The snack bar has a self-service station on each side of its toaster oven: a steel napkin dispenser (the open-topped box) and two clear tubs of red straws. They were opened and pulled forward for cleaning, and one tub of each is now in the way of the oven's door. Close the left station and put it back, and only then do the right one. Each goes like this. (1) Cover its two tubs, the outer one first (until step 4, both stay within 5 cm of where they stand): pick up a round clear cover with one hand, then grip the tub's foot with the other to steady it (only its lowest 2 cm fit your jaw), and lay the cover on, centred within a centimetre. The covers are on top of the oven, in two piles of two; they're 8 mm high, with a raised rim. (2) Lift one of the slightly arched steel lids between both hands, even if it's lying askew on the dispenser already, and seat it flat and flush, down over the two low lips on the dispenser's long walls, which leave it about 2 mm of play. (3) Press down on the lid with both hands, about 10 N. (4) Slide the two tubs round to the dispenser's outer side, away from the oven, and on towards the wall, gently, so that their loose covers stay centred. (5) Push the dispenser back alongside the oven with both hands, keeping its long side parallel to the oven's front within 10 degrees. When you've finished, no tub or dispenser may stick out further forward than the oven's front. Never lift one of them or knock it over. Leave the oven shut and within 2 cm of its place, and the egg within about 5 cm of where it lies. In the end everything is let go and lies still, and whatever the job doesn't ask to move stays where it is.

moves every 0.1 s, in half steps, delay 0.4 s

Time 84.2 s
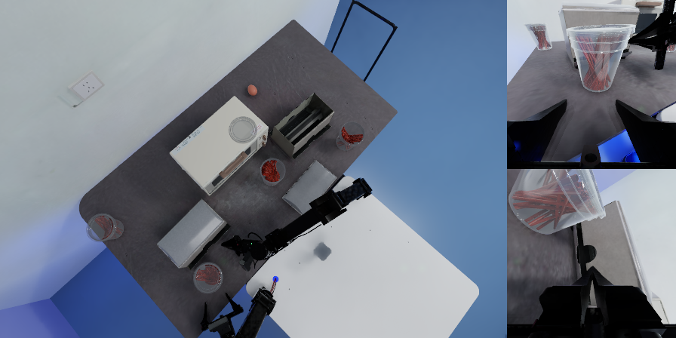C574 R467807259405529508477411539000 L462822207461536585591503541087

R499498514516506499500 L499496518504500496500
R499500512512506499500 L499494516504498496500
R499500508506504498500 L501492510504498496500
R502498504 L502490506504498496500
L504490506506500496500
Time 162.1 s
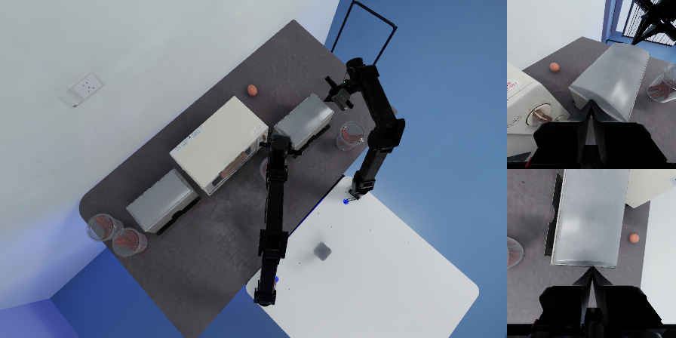C574 R575788409448585502430455555000 L530788368520554582597501476000

R501510490 L502490504
R501510490 L502490504
R501510490 L502490504
R501510490 L502490504
R501510490 L502490504
R510510499 L496490498
R520510507 L489490491
R529508516 L483488487
R538506523498502494500 L473488486
R542496525503504488500 L467480490
R546490525507504484500 L458474493500490504500
R543492521508514477500 L454478501495484508500
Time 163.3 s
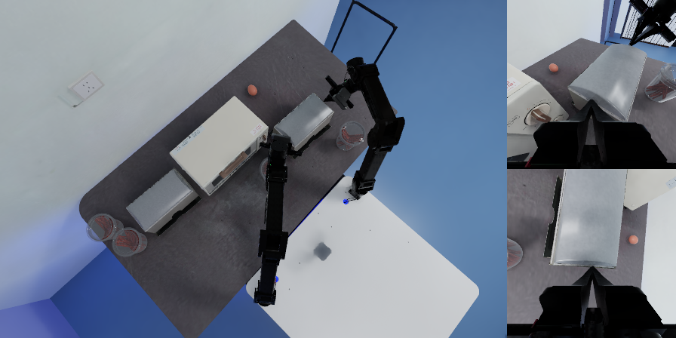C574 R575788409444583498431455556000 L531787366523552582596499473000

R535498517506522470500 L454486505491482509500
R529502514505534464500 L459498509489480509500
R525506512505540460500 L461510511487478511500
R523508514505546458500 L463516513485476511500
R523508516505548458500 L463514515485476509500
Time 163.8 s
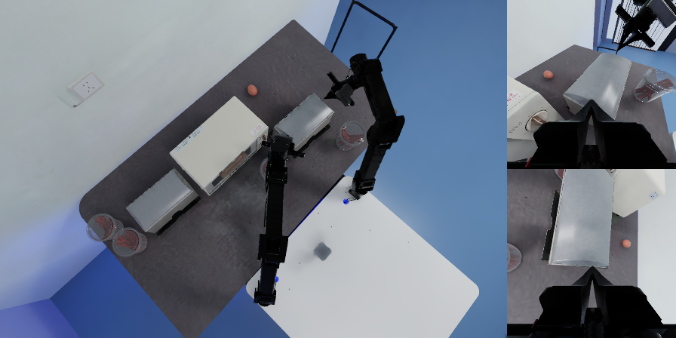C574 R574782409440580497434453559000 L534778366529548583595498468000

R519510513505552460500 L463516515487476509500
R521510516505554460500 L463522515487476511500
R521510518505554462500 L461524515487476511500
R525510520507550464500 L459524511487476509500
R528510524510542469500 L453522509487478509500
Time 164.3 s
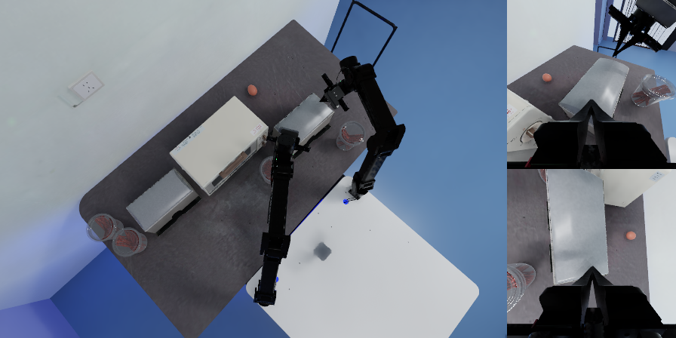C574 R567780403453588504444467576000 L539776369527551581595498470000

R536508533512530475500 L449520506489478509500
R538508535514528475500 L448522504491480509500
R534508535514526475500 L450522504491480511500
R532508534514528475500 L451520506491480511500
R532508534514528477500 L451520506491480509500
